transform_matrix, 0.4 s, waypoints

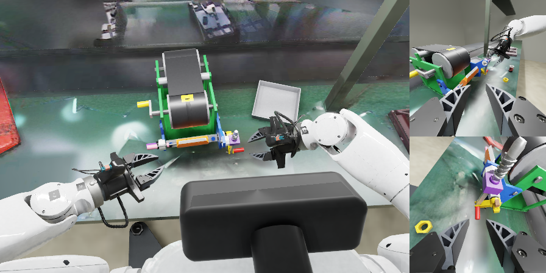R 415 -129 96, 22 67 -71, 93 8 36, 35. L 335 156 182, 52 -79 -32, -84 -55 0, 39. Camera 11 48 872, 50 -3 -87, -5 -100 0
right matrix: -0.299 0.928 0.221 0.415 0.739 0.079 0.669 -0.129 0.604 0.363 -0.709 0.096; gripper: 0.035
left matrix: 0.175 -0.837 0.519 0.335 -0.270 -0.548 -0.792 0.156 0.947 -0.002 -0.322 0.182; gripper: 0.039

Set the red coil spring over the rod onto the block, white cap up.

right matrix: -0.488 0.873 0.023 0.367 0.802 0.438 0.408 -0.190 0.346 0.217 -0.913 0.087; gripper: 0.036
left matrix: 0.174 -0.837 0.518 0.335 -0.269 -0.547 -0.793 0.155 0.947 -0.002 -0.321 0.182; gripper: 0.040
